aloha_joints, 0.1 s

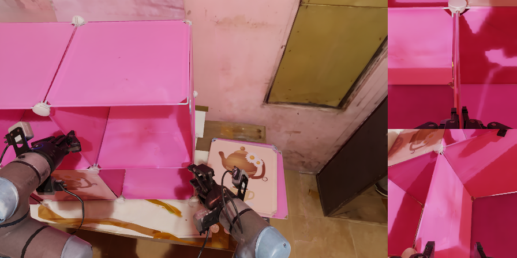R joints 74 -135 151 -152 -40 66, 353 -2 512, 66 60 -45, 47 14 87, 50. L joints 77 -133 137 -147 -73 -11, 405 371 580, 81 11 -57, -13 99 0, 6. Camera 85 -34 1187, 53 6 -84, 11 -99 0
[1.342, -2.317, 2.389, -2.567, -1.273, -0.196, 0.07, 1.283, -2.356, 2.640, -2.650, -0.692, 1.155, 0.57]

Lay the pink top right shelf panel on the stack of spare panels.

[1.342, -2.317, 2.389, -2.567, -1.273, -0.196, 0.00, 1.437, -2.204, 2.573, -3.140, -0.804, 1.431, 0.57]
